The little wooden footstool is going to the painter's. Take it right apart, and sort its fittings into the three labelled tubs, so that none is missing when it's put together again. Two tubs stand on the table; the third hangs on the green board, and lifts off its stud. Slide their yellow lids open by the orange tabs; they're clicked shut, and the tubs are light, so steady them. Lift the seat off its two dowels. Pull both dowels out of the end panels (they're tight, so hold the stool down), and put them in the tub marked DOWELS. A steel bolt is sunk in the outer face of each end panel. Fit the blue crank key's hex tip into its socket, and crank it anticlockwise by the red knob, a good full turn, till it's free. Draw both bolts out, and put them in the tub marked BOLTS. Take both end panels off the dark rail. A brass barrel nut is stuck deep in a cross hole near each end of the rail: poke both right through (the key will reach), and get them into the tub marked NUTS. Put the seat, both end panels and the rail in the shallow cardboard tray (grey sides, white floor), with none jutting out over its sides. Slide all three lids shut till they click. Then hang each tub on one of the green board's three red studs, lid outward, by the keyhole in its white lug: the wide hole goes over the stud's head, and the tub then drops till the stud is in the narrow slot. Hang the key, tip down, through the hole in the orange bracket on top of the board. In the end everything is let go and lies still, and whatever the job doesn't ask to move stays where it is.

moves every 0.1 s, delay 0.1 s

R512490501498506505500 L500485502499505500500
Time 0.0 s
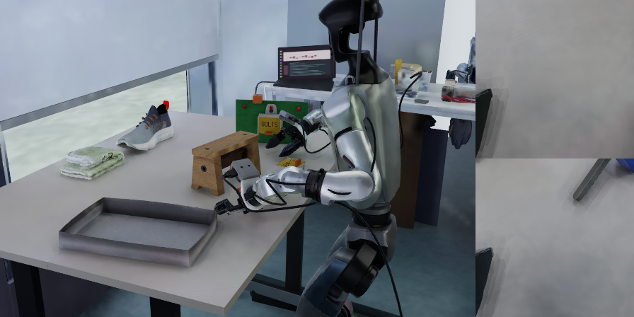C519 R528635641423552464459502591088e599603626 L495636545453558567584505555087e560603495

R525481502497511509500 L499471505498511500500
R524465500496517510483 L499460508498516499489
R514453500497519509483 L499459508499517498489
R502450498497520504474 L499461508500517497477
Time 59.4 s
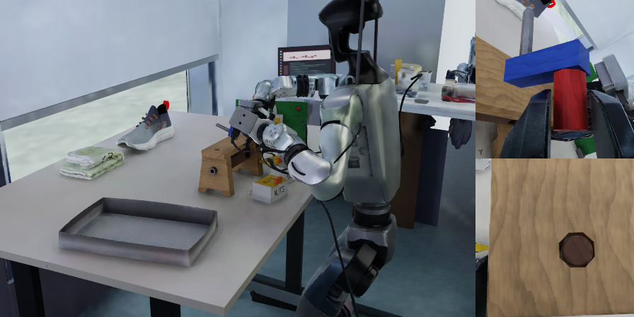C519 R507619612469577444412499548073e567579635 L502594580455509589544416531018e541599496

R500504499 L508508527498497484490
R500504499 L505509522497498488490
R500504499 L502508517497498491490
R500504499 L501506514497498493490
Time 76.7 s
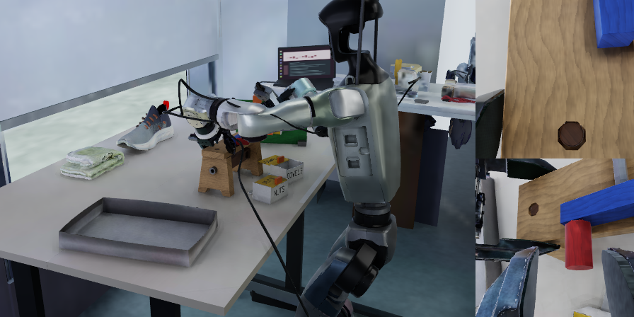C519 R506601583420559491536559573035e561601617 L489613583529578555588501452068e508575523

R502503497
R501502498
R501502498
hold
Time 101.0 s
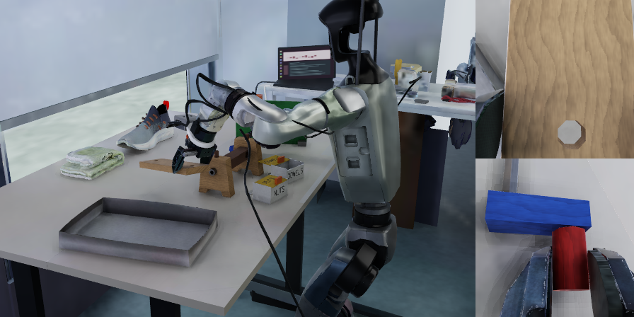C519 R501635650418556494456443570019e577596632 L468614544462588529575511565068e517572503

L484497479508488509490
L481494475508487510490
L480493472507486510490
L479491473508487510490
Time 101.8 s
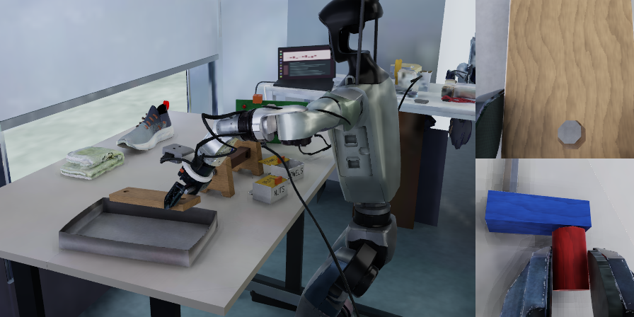C519 R501635650418556493455443569019e577596632 L463624520449583521549508587068e527569494

L477490465505487508490
L480488473503491508490
L482488478503493507490
L485491479502494505490
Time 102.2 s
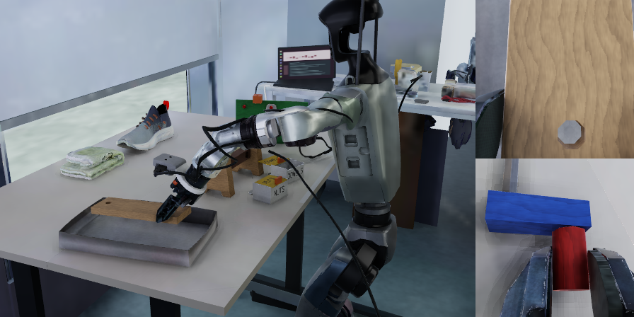C519 R501635650418556493455443569019e577596632 L460626510444581518536505593068e528569493

L486492478501494504490
L486490480500495504490
L488490482500496504490
L489490485499496505490
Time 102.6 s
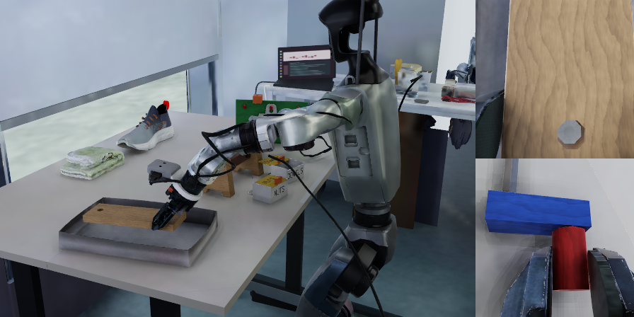C519 R501635650418556493455443569019e577596632 L458627504443581517530501595068e528571494

L490490486499497505490
L490489488499497505490
L489489487499497505490
L489488488499498505490
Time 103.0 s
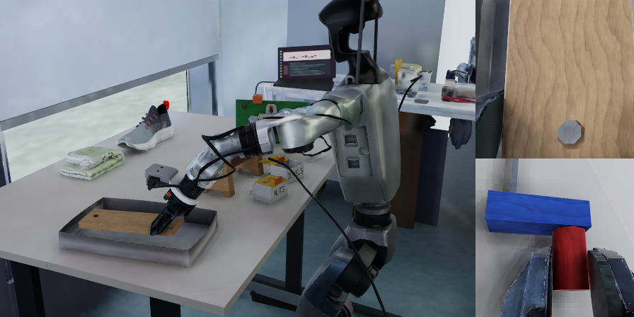C519 R501635650418556493455443569019e577596632 L457628500443581515527500596068e527573494

L490488490499498504490
R500500500500500500514 L492488492499499504490
R500500500500501500512 L492488495499499504490
R500500500500501500509 L493488496498500505490
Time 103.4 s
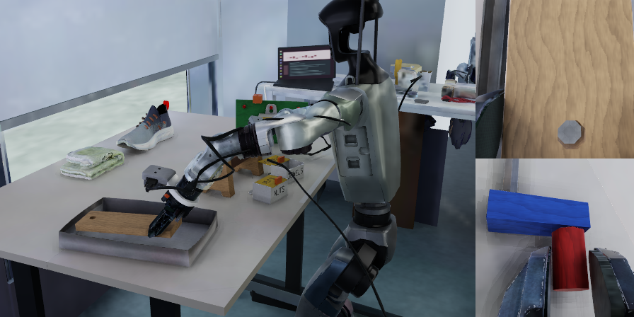C519 R501635650418556493455443569025e577596632 L456628498443581515525500597068e527573494

L492488495498500505490
L492488496499500505490
L492488497499500505490
L495492497
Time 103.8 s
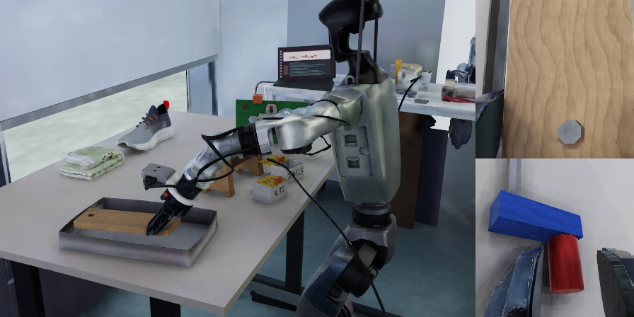C519 R501635650418557494456443569029e577596632 L455627498442580515525500597068e527573494

L498496499
L499498499
hold
hold
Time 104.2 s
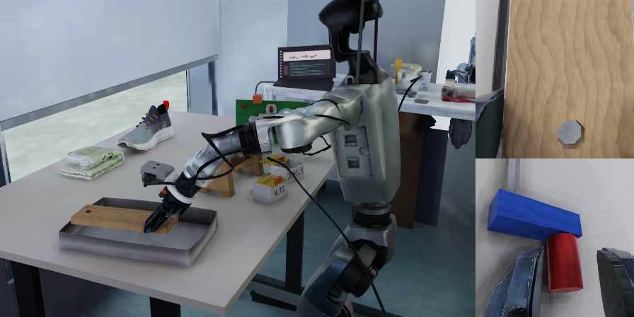C519 R501635650418557494456443570029e578596632 L454625498440579514525502597068e527573494

R504493501
R508486501
R510481500
R509479497
R512476498505502504500
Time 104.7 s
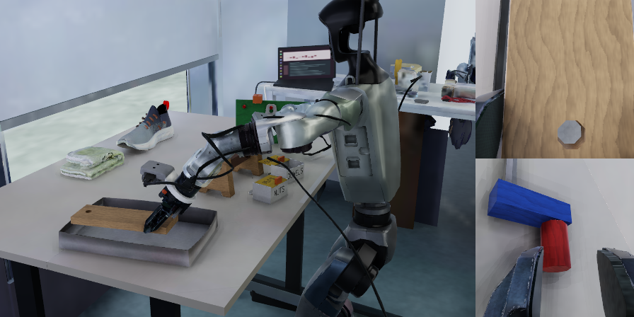C519 R504631651418558495455442568029e583594634 L454625497440578514525502597068e527573494

R515472499511506506500
R517473500516508508500
R517475502517508508500
R521481507518508508514
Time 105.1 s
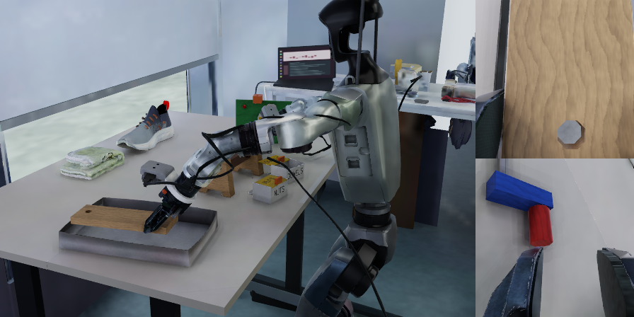C519 R510625652416554506462434564029e592591635 L454625497440578514525502597068e527573494

R524483510519509509514
R526486511519509509518
R527487512519509509512
R529488513520509509517
